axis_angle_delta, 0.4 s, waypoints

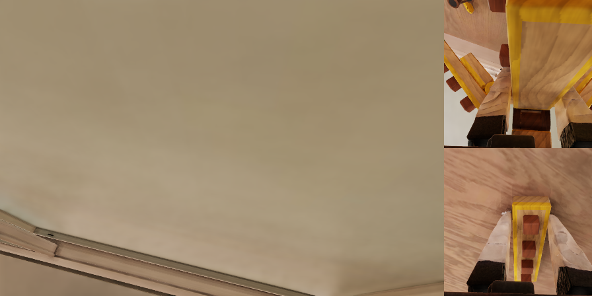R 242 -296 21, 0 -1 -100, 88 48 0, 31. L 173 65 208, 31 -7 -95, -24 96 -15, 31. Camera 521 97 952, -45 -9 -89, -19 98 0

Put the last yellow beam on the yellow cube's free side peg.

right position: -1.6 2.8 5.0; rotation: 0.95 0.23 -0.23 8.5; gripper: 0.0
left rotation: 0.88 0.29 -0.38 0.2; gripper: 0.0
